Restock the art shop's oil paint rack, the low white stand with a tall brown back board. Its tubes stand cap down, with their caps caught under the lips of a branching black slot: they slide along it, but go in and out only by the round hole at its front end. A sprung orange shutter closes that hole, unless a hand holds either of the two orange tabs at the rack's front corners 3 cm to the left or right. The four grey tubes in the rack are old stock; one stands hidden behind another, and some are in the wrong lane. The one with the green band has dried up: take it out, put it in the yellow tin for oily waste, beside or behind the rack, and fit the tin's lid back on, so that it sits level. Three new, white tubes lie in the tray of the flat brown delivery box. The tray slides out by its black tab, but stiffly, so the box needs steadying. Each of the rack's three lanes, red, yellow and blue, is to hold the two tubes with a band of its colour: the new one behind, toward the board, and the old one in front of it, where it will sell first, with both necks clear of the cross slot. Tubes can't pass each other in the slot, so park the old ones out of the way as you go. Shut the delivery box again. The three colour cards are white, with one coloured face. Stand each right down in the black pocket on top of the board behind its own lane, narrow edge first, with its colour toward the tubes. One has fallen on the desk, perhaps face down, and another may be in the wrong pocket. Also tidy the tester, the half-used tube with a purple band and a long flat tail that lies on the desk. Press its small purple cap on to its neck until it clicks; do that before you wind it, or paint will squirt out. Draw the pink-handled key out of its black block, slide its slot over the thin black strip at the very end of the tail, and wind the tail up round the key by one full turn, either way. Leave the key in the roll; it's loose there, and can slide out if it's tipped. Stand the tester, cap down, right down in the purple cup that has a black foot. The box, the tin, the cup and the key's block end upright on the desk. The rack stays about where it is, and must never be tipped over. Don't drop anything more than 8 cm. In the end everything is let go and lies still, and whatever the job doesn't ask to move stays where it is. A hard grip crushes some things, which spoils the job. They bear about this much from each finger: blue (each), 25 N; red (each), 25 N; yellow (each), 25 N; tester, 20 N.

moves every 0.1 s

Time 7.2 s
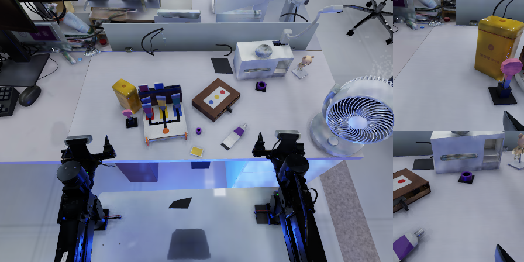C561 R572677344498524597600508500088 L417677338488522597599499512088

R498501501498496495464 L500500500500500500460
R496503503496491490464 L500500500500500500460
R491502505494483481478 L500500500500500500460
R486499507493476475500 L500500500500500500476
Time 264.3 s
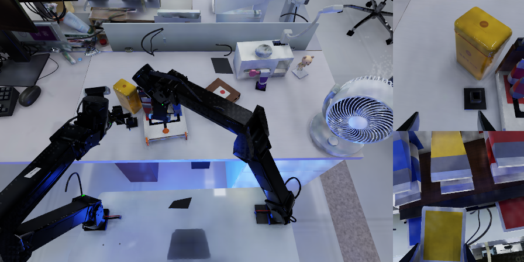C561 R474665384492573568401488500035 L431665357485564575598501519047

R478488526514475467490 L502500500
R484495522510481474490
R489501517507486482490
R495498510504492491490
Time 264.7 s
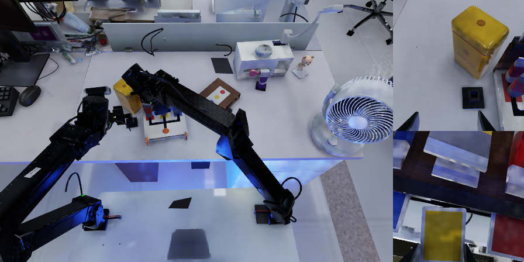C561 R468667391497566575404518480035 L431665357486564575598501517047

R497493505502496498490
R497490502
R497491501
R497494500
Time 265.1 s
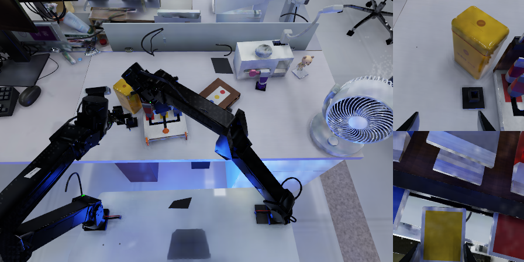C561 R468666392497565576405521478035 L431665357486564575598501517047

R498494500
R498495500
R498495500
R498496500
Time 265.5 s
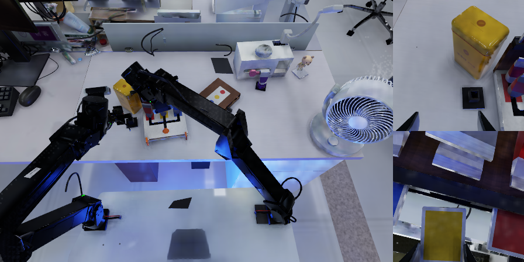C561 R468665392496565576405521478035 L431665357486564575598501517047

R499498499
hold
hold
R500501500
R501502501500500499490
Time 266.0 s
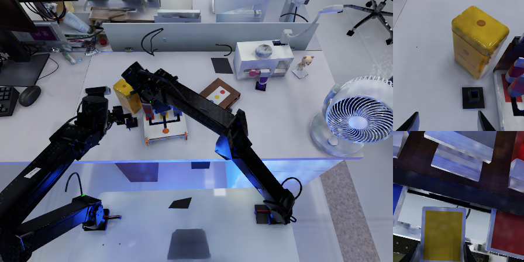C561 R467666392496565576405521477035 L431665357486564575598501517047

R500502503
R500503505
R500507506
R499510506
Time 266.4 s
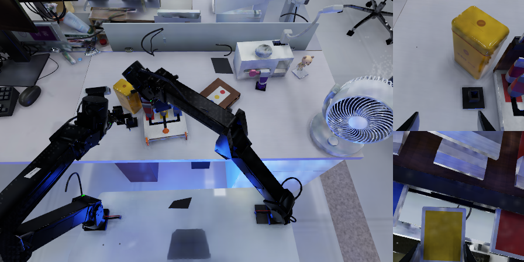C561 R468666393496565576405521477035 L431665357486564575598501517047

R498508504
R498506501
R498505499504500500490
R498503498507500501490
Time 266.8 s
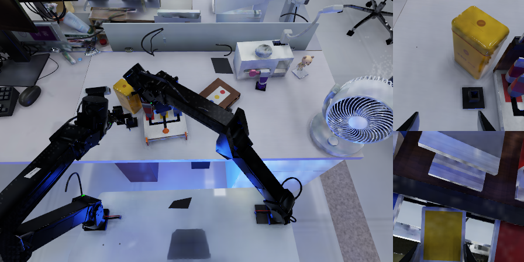C561 R468668394496563578405521478035 L431665357486564575598501517047

R497500498509500501490
R497500497510500501490
R496500497510500502490
R496499497510499502490
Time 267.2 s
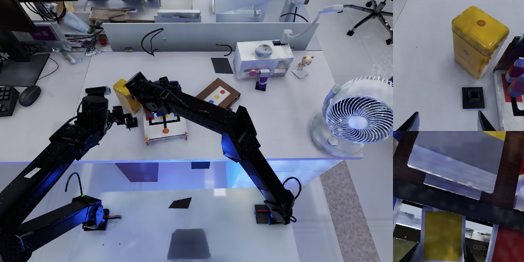C561 R468669393495553584405523481035 L431665357486564575598501517047

R495498497510499502490
R494498497511500502490
R495498498507500501490
R496495499504500502490
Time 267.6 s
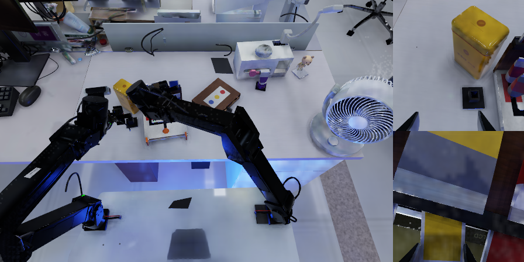C561 R467670392495545589405524483035 L431665357486564575598501517047

R498496499502499506490
R499497499502500510490
R500498500502500514490
R502500500501500516490
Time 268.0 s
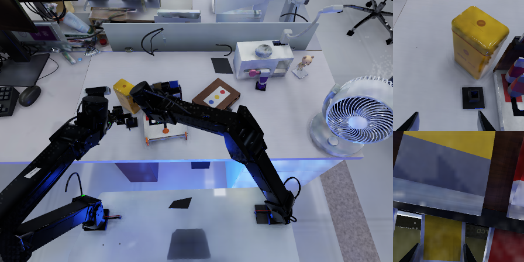C561 R468670392490544589403514483035 L431665357486564575598501517047

R502501501500500514490
R502503501500500511490
R501502501500500507490
R500502501500500504490
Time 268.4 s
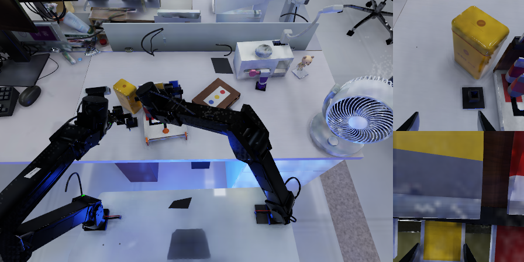C561 R469670392486543589402504483035 L431665357486564575598501517047

hold
hold
hold
R499501500500500501514
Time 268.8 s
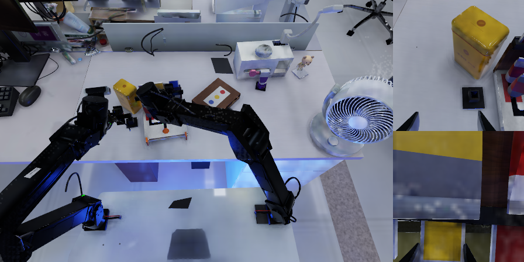C561 R469670392485542589402503483036 L431665357486564575598501517047

R499501500500500501513
R500501500500500501508
hold
hold
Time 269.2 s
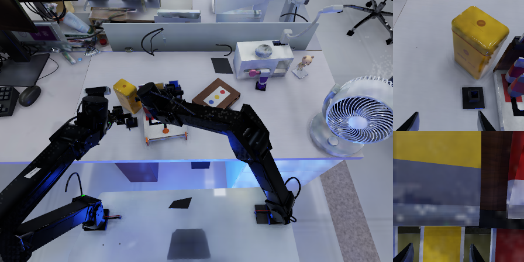C561 R469671392485543589402502483046 L431665357486564575598501517047

hold
R500495493
R501493487
R501492484
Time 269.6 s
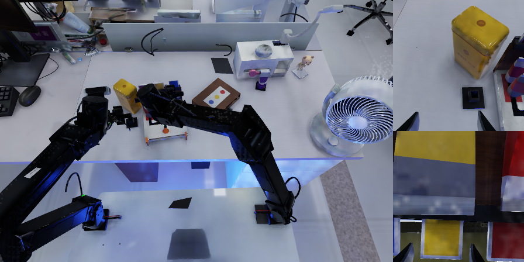C561 R469670389484542589402501482046 L431665357486564575598501517047

R502494490
R503497492
R504497492
R503496491
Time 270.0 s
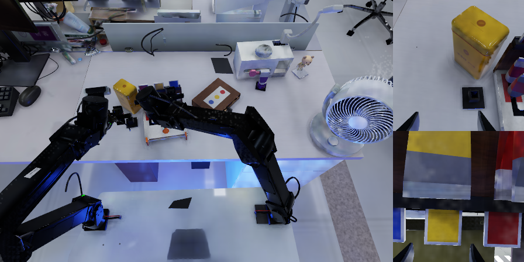C561 R469669387484542589402501482046 L431665357486564575598501517047

R502495491
R502496492
R503497492
R502498493
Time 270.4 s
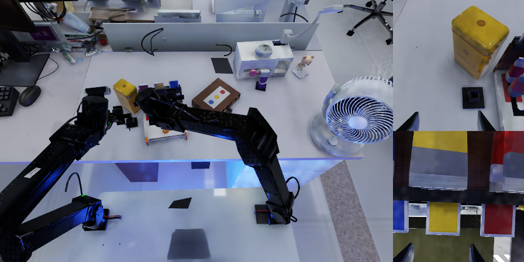C561 R470667384484542589402501482046 L431665357486564575598501517047

R502498496
R502499498
R502499499
R502499499
R502500499
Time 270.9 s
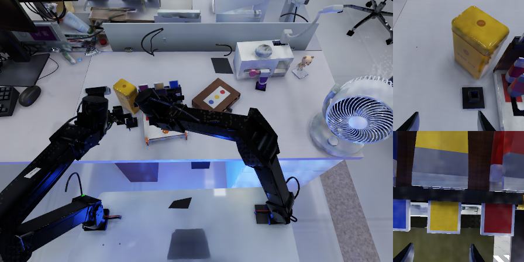C561 R470667383485542589402501483046 L431665357486564575598501517047

hold
hold
hold
hold
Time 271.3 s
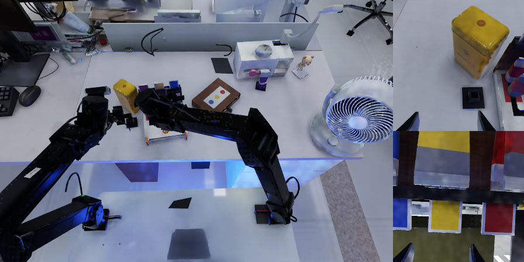C561 R470667383485542589402502483046 L431665357486564575598501517047

hold
hold
hold
hold
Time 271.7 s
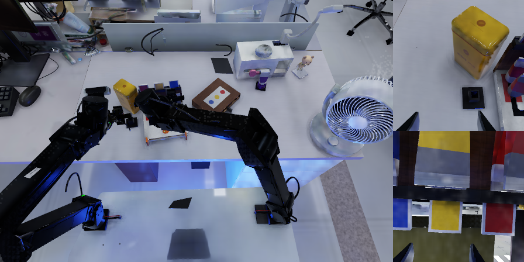C561 R470667383485542589402502483046 L431665357486564575598501517047

hold
hold
hold
hold
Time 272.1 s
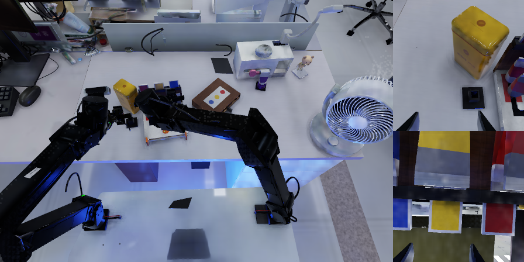C561 R470667383485542589402502483046 L431665357486564575598501517047

hold
hold
hold
hold
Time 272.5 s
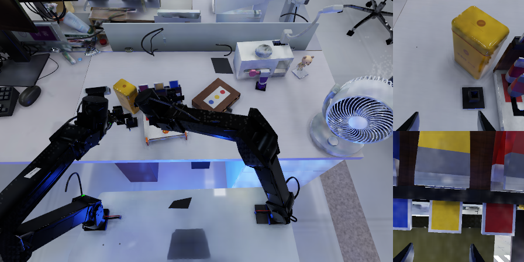C561 R470667383485542589402502483046 L431665357486564575598501517047

done
